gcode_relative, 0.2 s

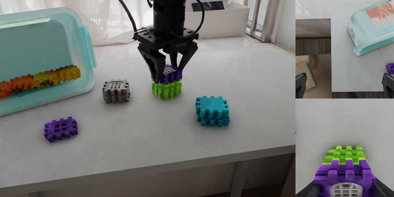R 337 -67 47, 7 2 -100, 44 -90 1, 46. L 272 363 313, 47 3 -88, 3 -100 -1, 90. Camera -101 6 251, 86 -6 -51, -9 -99 -4

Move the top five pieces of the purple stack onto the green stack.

T1 G91 G1 X-0.2 Y-0.3 Z-0.2 A0.0 B0.2 C0.0 S70.4
